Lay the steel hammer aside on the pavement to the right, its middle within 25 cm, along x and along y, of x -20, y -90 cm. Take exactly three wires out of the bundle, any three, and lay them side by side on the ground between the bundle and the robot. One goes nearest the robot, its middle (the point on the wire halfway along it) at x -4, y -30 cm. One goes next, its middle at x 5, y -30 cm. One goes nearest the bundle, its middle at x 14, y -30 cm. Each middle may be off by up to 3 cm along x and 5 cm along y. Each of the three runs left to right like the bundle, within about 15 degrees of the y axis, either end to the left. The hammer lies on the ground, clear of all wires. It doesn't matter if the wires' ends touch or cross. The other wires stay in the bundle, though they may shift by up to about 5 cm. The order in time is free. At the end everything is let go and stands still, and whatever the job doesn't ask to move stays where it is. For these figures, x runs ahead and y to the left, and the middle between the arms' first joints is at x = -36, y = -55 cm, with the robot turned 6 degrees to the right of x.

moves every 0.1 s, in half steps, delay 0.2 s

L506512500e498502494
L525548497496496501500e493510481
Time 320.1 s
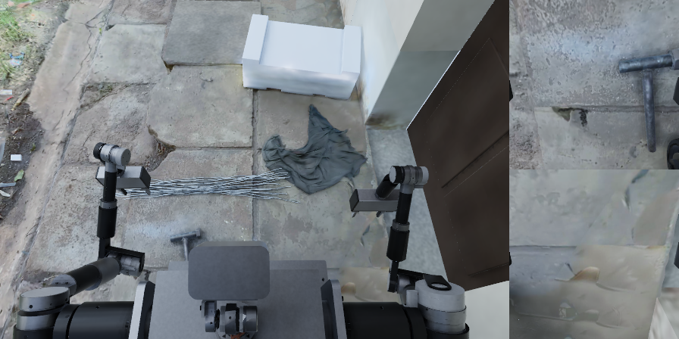C562 R595780351499600496600501500081e606766290 L385775372501600500600499499082e378759306

R500502496 L549592488490494502500e485518465
R499502498 L569632468485492501500e479524450
L581660442481488501500e475528439
L585672413478488499500e474526435
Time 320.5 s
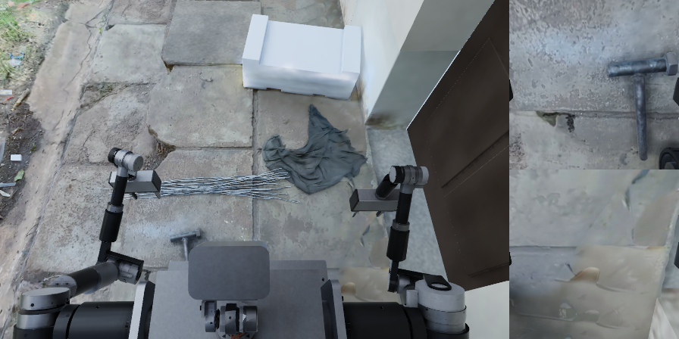C562 R595780351499600496600501500081e606765290 L394789371502600496600499503082e376761301

L581668391478488498500e476524434
L571652380477486500500e480520441
L550616392479488501500e485514454
L527570428487494500500e492508471
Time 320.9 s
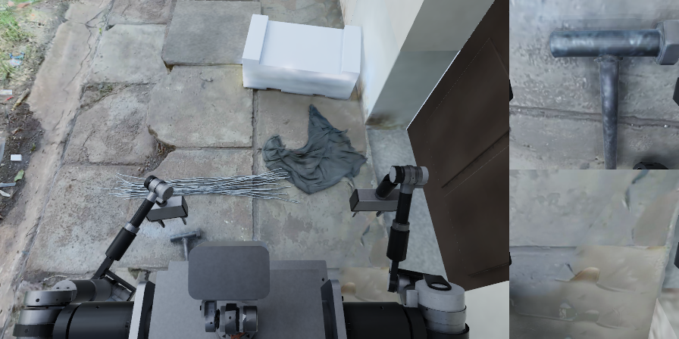C562 R595780351499600496600501500081e606765290 L413823353505598482599498514082e371766289

L506528470e495504487
L500506494
L497502499
L497502499
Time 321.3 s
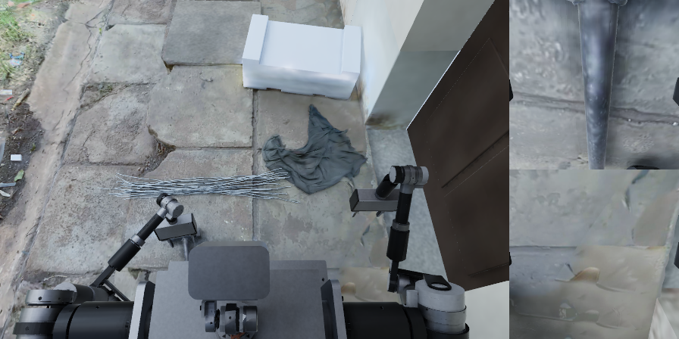C562 R595780351499600496600501500081e606765290 L419836341505596474598500519082e370768284

L497504499
L497504499
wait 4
L500512500500500500477
L501524502500500500477
L500528500
L502520499
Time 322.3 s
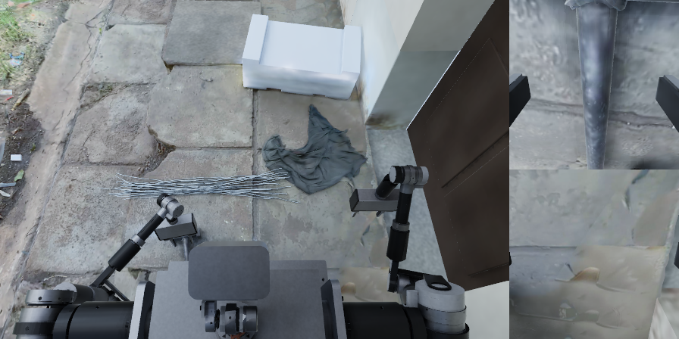C562 R595780351499600496600501500081e606765290 L419838341505597475598500519062e370768284

L502518499
L503524501
L502528499
L500520500
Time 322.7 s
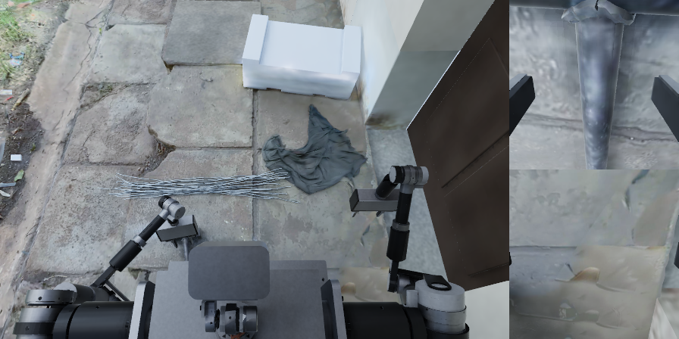C562 R595780351499600496600501500081e606765290 L419843341505597475598500519059e370768283

L500518500500500500490
L500520500500500500490
L499512498500500500460
L500504500500500500460
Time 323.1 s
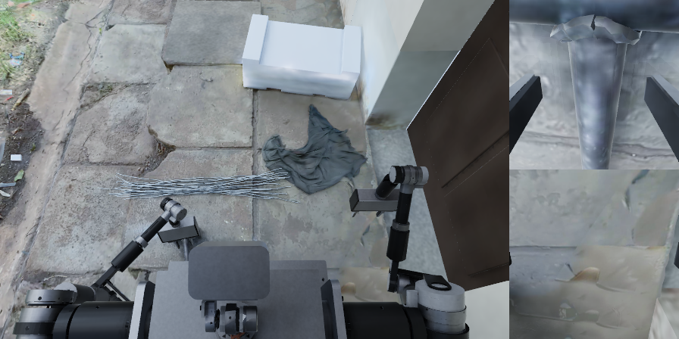C562 R595780351499600496600501500081e606765290 L419848341505597475598500519050e371768283

L498500501500500500476
L500500500500500500475
L500500500500500500475
L497486499
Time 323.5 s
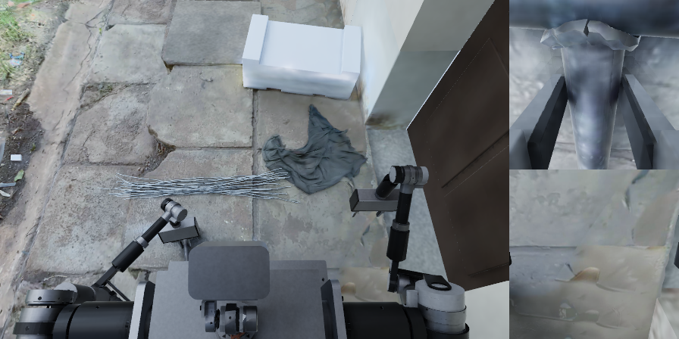C562 R595780351499600496600501500081e606765290 L419848341505597475598500519025e371768283

L500470500
L500482511
L497496527
L496498529
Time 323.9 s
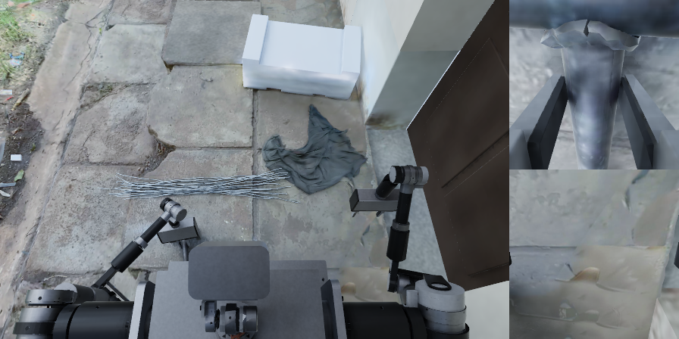C562 R595780351499600496600501500081e606765290 L418846341505596474598500519025e371768283

L498498529
L498498530
L498498524
L498498524
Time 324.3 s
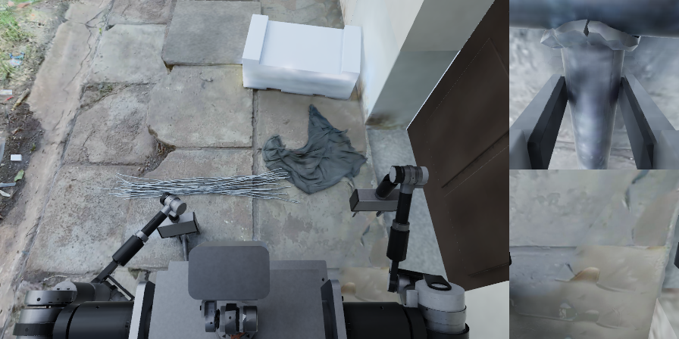C562 R595780351499600496600501500081e606765290 L418846346505596474598501519025e372767288

L497498527
L498498530
L498498530
L498498530
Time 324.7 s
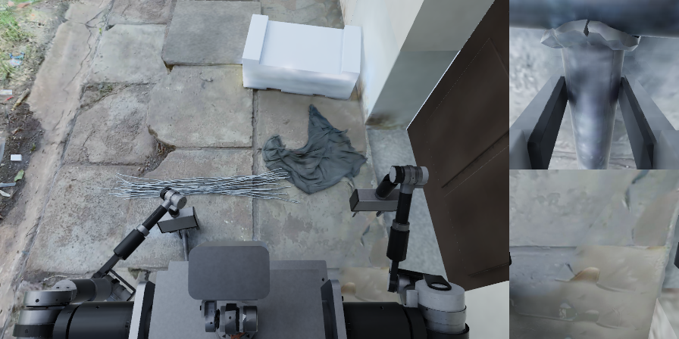C562 R595780351499600496600501500081e606765290 L417846353505596474598501519025e373765293

L498498524
L498498524
L497498527
L498498529
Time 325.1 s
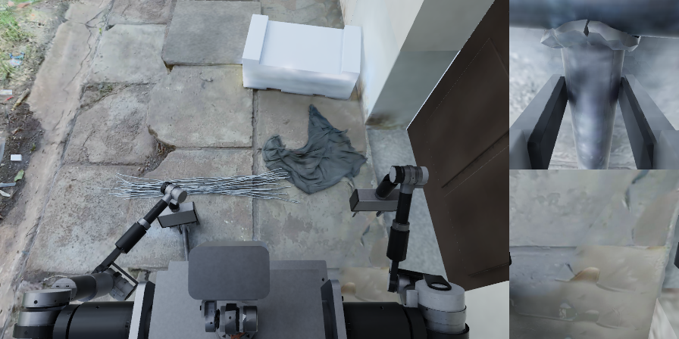C562 R595780351499600496600501500081e606765290 L416846357505596474598501519025e374764297

L498498530
L498498530
L498498524
L499460520
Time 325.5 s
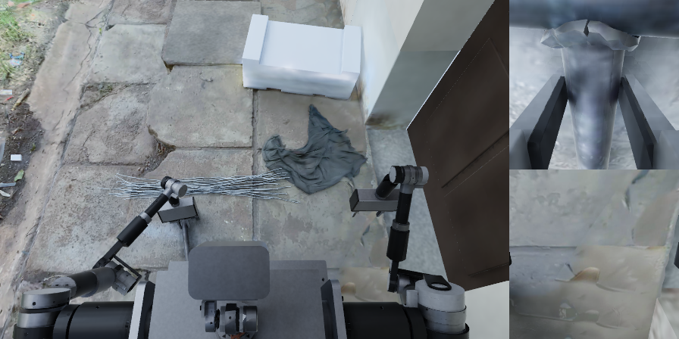C562 R595780351499600496600501500081e606765290 L416846363505596474598501520025e376761302

L499424520
L498416522
L499416520
L499416520
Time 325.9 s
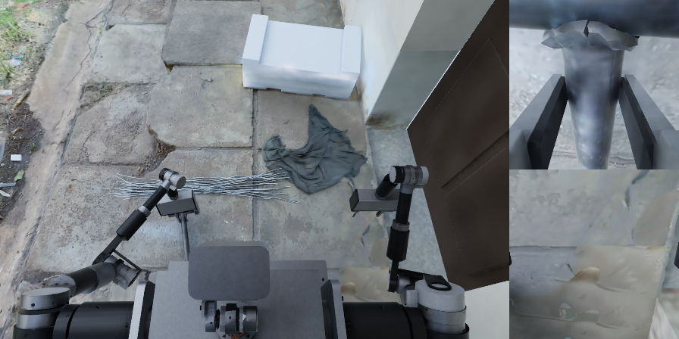C562 R595780351499600496600501500081e606765290 L416836367505596474598500519025e376759306

L498416522
L499414522
L499414522
L499452515
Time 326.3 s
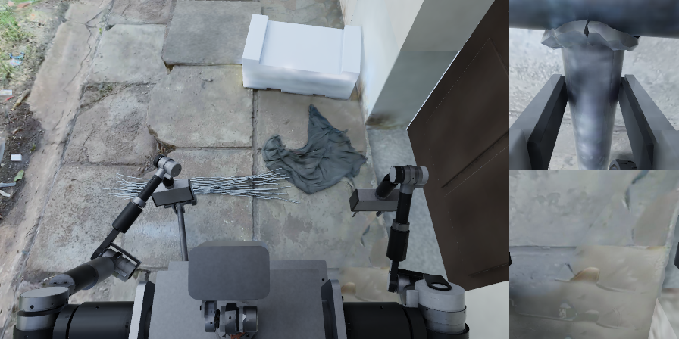C562 R595780351499600496600501500081e606765290 L416815371505596474598500519025e375756311

L500490506
hold
hold
hold
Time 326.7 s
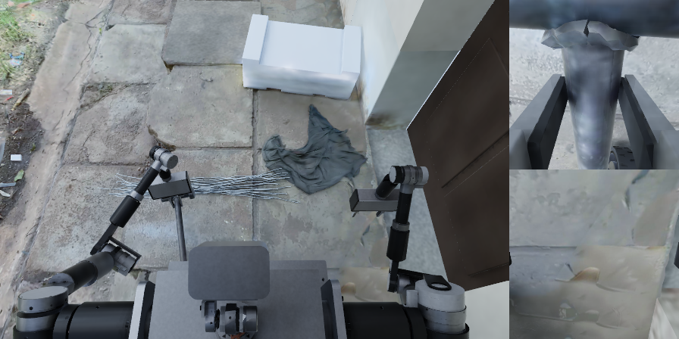C562 R595780351499600496600501500081e606765290 L415809373505596474598500520025e375754314

hold
L503500501e501500502
L511506500501496502490e504500500
L521512499501490504490e506502500
L533518498503486503490e510504498
L544524497503482503490e512504498
L551530494501478504490e515504499
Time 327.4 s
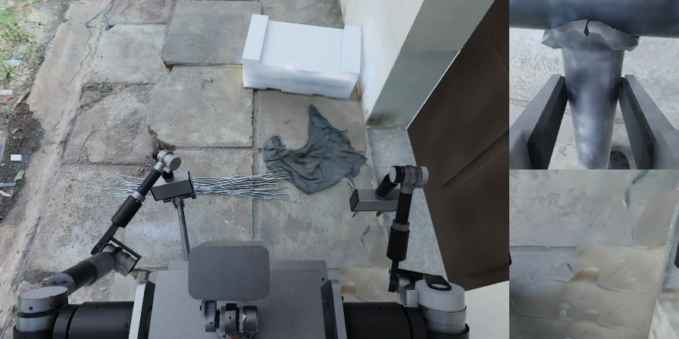C562 R595780351499600496600501500081e606765290 L418811373504597476597502525025e376754314

L559534491504476505490e518506498
L566536488504474505490e519508495
L573536484503472503490e522508496
L579538482505470502490e523508494
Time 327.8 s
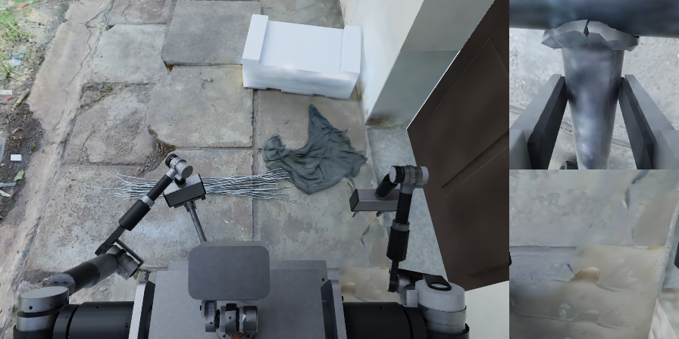C562 R595780351499600496600501500081e606765290 L432819372505598480589504544025e379756313

L582540478504468500490e523508494
L585538475502468499490e526506495
L588536472502466499490e528506496
L588534468502466499490e525506493
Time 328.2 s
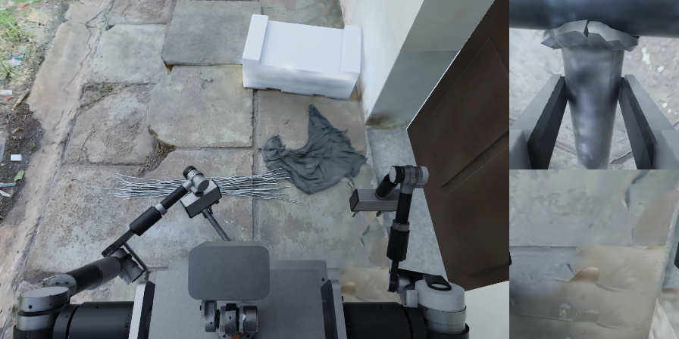C562 R595780351499600496600501500081e606765290 L447826368508598484577503563025e384757312

L585534464501468497490e525506493
L584530463500470496490e524508491
L581526460500470496490e524506491
L577524461500470494490e523506492
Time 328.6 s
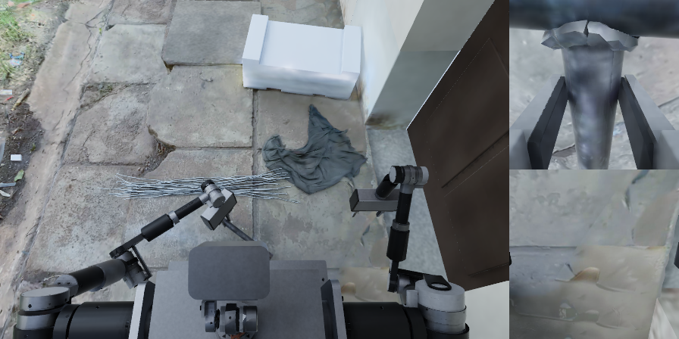C562 R595780351499600496600501500081e606765290 L468835360514598489555501583025e390759310

L571522461498474494490e523504494
L565518461496476495490e521504494
L558514466498480494490e519502495
L548510469499484496490e515502494
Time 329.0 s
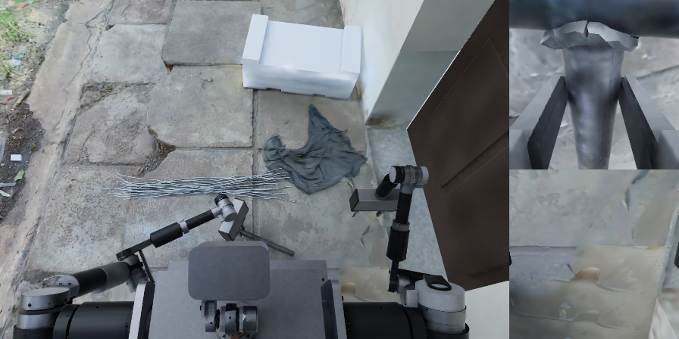C562 R595780351499600496600501500081e606765290 L482839353520598492538500593025e394760309

L538508475497486497490e513502495
L528506483499490496490e509502497
L516502490e504502499
L507500495e502500499
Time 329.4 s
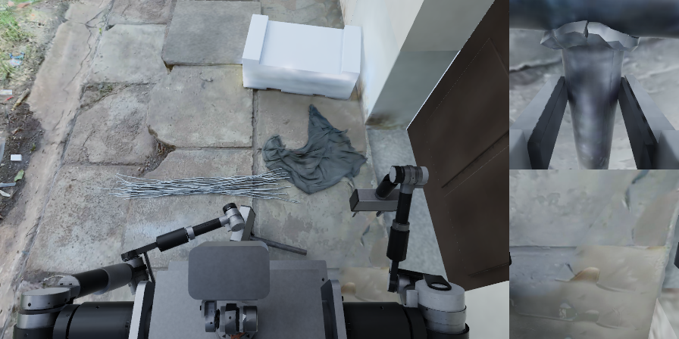C562 R595780351499600496600501500081e606765290 L492842347524597493524501597025e397760308

hold
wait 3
L502512499
L500524500
L500526500e523518464
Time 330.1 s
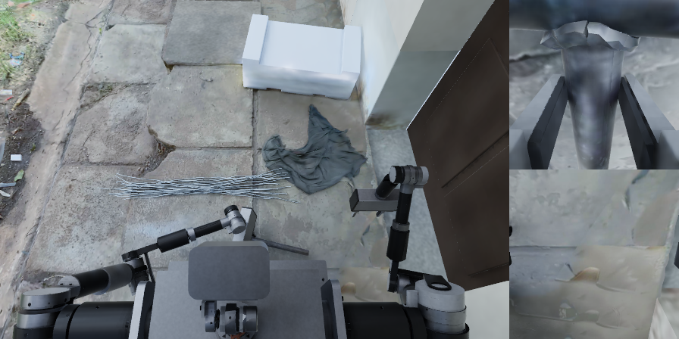C562 R595780351499600496600501500081e606765290 L493842346524597493524501597025e398760307

L500516500e522518466
L504512494
L502514499
L500510500500500500521
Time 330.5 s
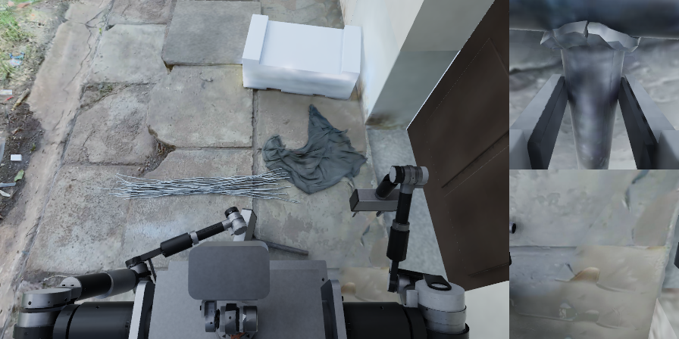C562 R595780351499600496600501500081e606765290 L493847346524597493524501597025e401763303

L500502500500500500521
L502498499500500500513
hold
hold
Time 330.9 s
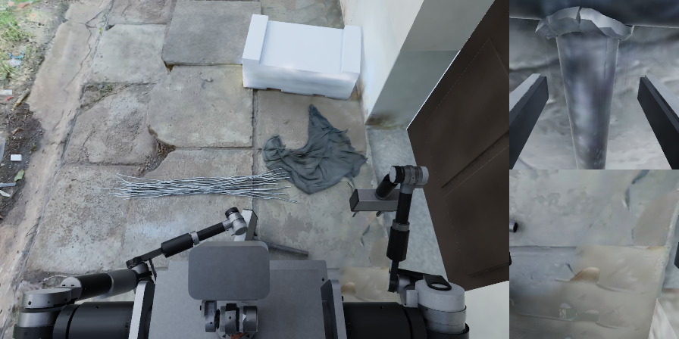C562 R595780351499600496600501500081e606765290 L494848347525597494524500597045e401763303

hold
L497468499500500500526
L497432499500500500526
L489430517500500500505
L477442530e500502494
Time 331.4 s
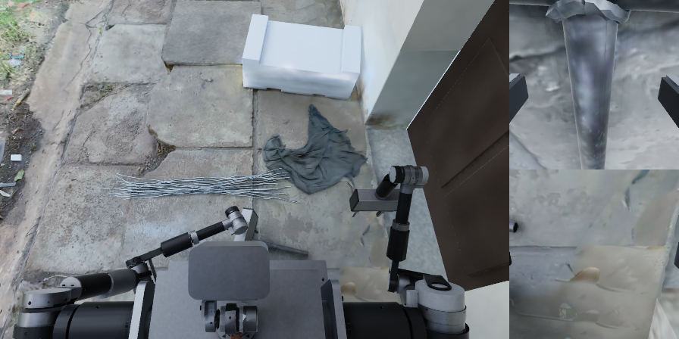C562 R595780351499600496600501500081e606765290 L494842346525597494525500597069e401763303

L474444533e504506488
L477444530
L486468520
L498492507
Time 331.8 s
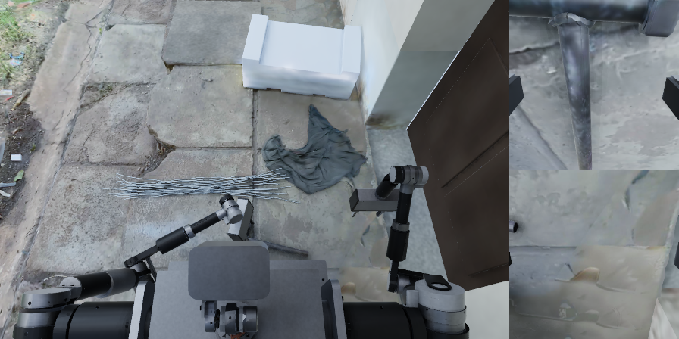C562 R595780351499600496600501500081e606765290 L489827353525597493524500597071e400762304

hold
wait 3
L471504519501494502500e479498506
L393508569505484507500e427488523
L303502624509472514500e370470539
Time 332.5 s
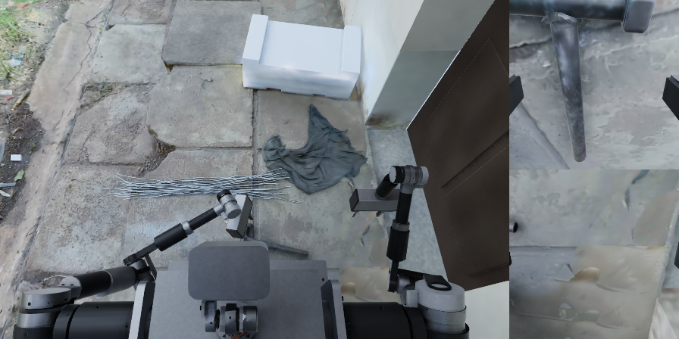C562 R595780351499600496600501500081e606765290 L487826355525597494523500597071e393760307

L244478656515462518500e338450545
L230448659519460517500e334432540
L260434631517466513500e357430527
L347446582512478508500e410448516
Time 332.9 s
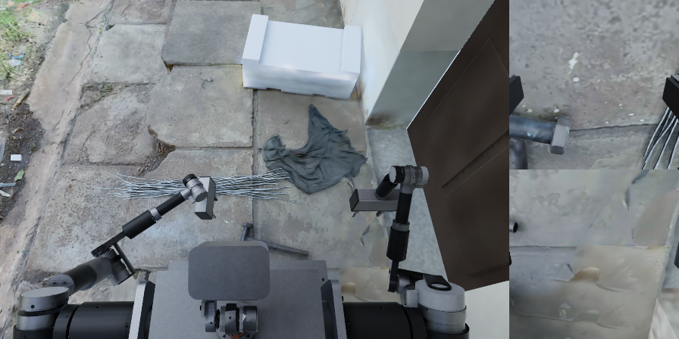C562 R595780351499600496600501500081e606765290 L445824380515599506502494600071e372754312

L440478533504490505500e469478507
L488494507
hold
hold
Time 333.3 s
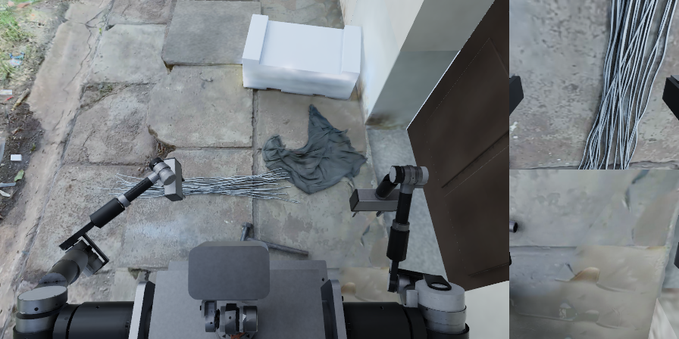C562 R595780351499600496600501500081e606766290 L418815395509599515489486598071e354745316

hold
R492502503500496500500e498500501
R471510515503488501500e493500505
R441522530503478503500e484500510
R411532537503466503500e476500515
R383540541506458504500e473500519
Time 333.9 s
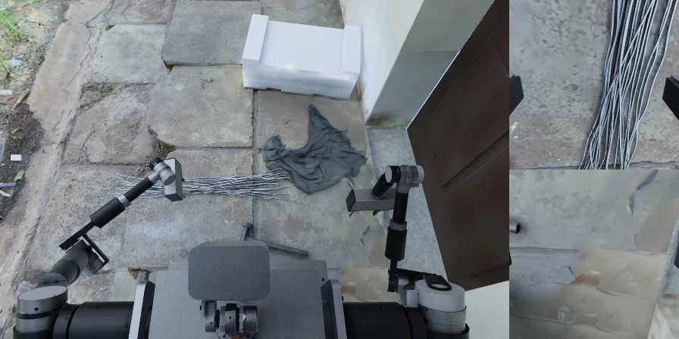C562 R591782353499600497600502506081e605766291 L418815395509599515489486598071e354745316

R358548537506452504500e468498523
R340556529506446504500e465496526
R327564517505444507500e463494526
R325570500504444505500e462494529
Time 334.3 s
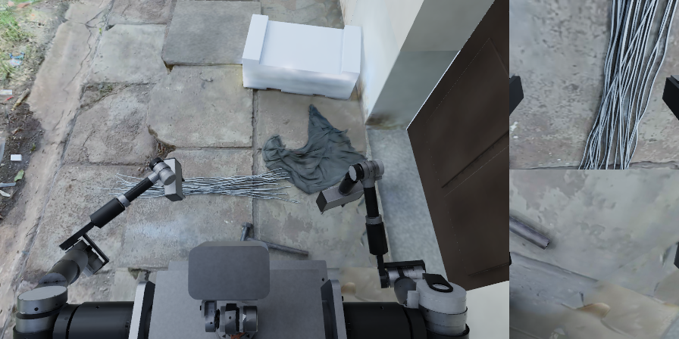C562 R559794363495600501590504544082e598765295 L418815395509599515489486598071e354745316

R330574484505444502500e462492529
R337576473506446504500e464490528
R355582460503448501500e466488530
R378582453502454499500e468486529
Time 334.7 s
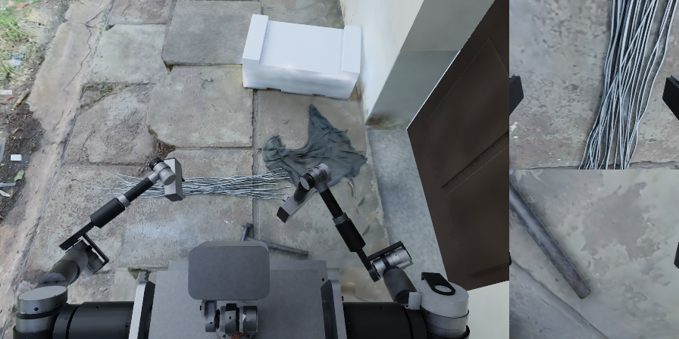C562 R522810361490599502564505577082e590763301 L418815395509599515489486598071e354745316

R401578456504460499500e471486526
R425574459505464496500e475486524
R445566467503470497500e480488520
R462554473503478497500e485490516
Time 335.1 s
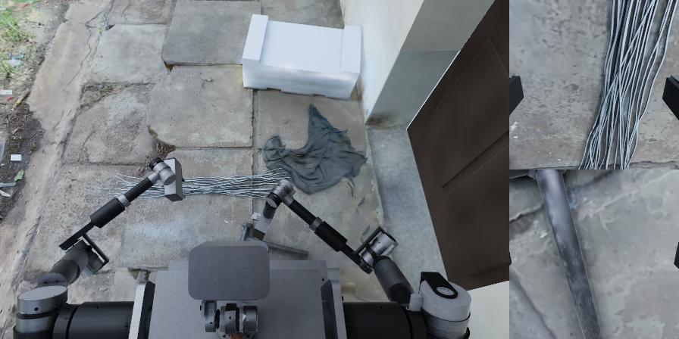C562 R499827352490599502537502593082e584761307 L418815395509599515489486598071e354745316

R477540483504484499500e490492512
R490524491502490499500e495496508
R499508496e497498503
hold
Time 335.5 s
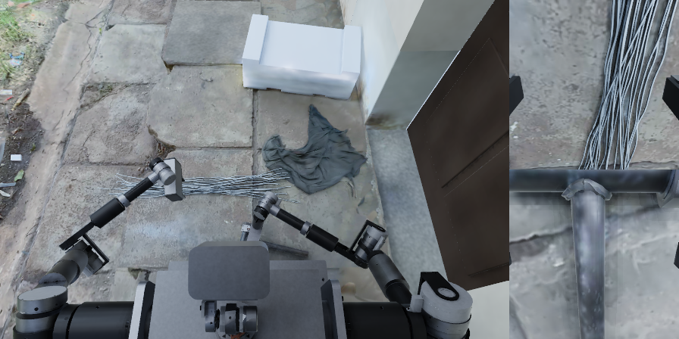C562 R493836347491600502525500597082e581759310 L418815395509599515489486598071e354745316

hold
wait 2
R499512498500500500478
R499524498500500500478
R500528496500500500495e482520464
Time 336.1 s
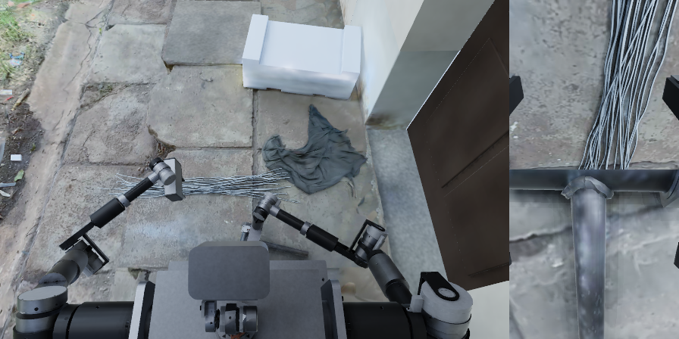C562 R493837348491600502524500597064e581760308 L418815395509599515489487598071e354745316

R499520496e478524457
R495520491
R499514496e493502494 Le499500498
R501516497e495502498
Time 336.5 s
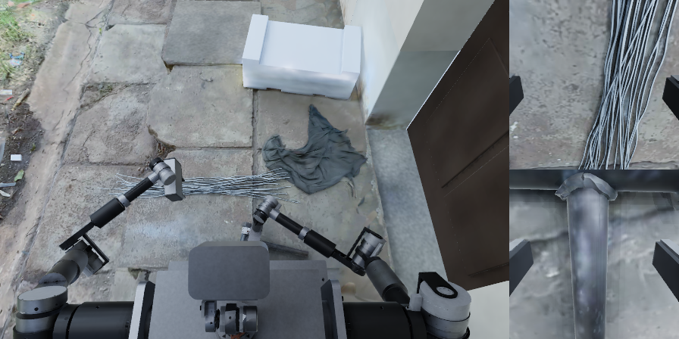C562 R493842347491600503524499597060e579762304 L418815395509599515489487598071e354745316

R499524498
R501520497
R501518497499498498490
R499512498499498498490e499496509 Le500500500
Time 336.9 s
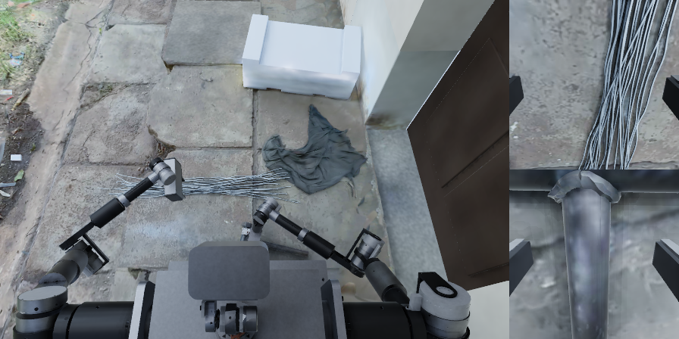C562 R493845347491600503524500597060e578763303 L418815395509599514489487598071e354745316

R499512498
R501510502500500500460
R500504500500500500460
R500500500500500500475
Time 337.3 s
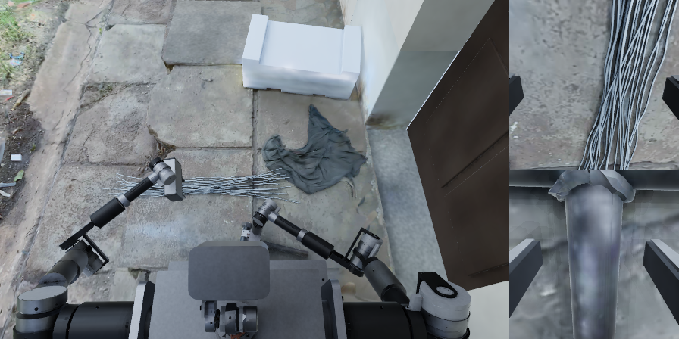C562 R493849347491600502524500597024e577762304 L418815395509599514489487598071e354745316

R500500500500500500475
R502500499500500500475
R500484500
R500470500
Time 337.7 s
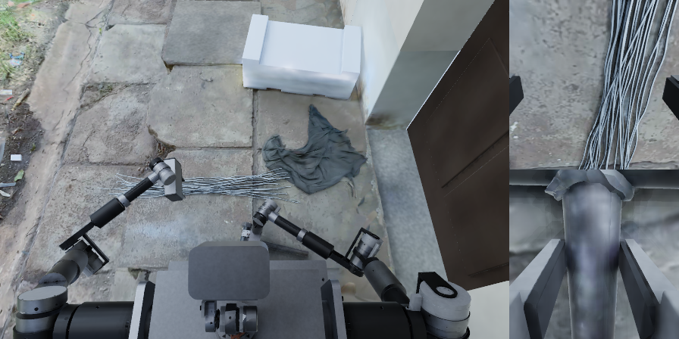C562 R493849347491600502524500597025e578762303 L418815395509599514489487598071e354745316

R511460502e510508488
R520448508e515510482
R525448506
R526448507
